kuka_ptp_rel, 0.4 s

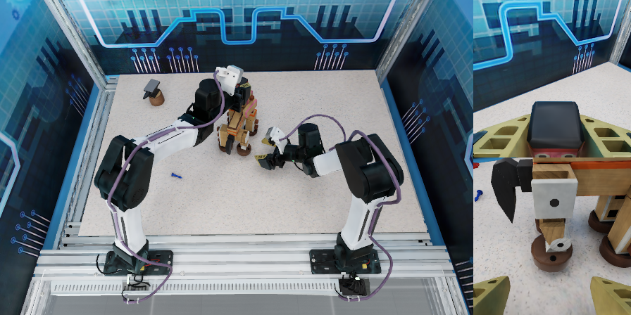R joints 16 108 40 36 -45 -24, 360 -73 61, 37 85 -37, 92 -40 -2, 64. L joints -33 110 76 24 2 -2, 493 -9 239, 82 -55 -18, -55 -83 4, 32. Camera -165 -2 933, 49 1 -87, -1 -100 -2

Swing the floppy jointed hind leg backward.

R: PTP_REL {A1 -0.01, A2 0.13, A3 -0.04, A4 0.18, A5 -0.01, A6 -0.01}
R: GRIP(64.2)
L: PTP_REL {A1 0.10, A2 -0.02, A3 -0.03, A4 -0.01, A5 0.35, A6 0.06}
L: GRIP(17.1)
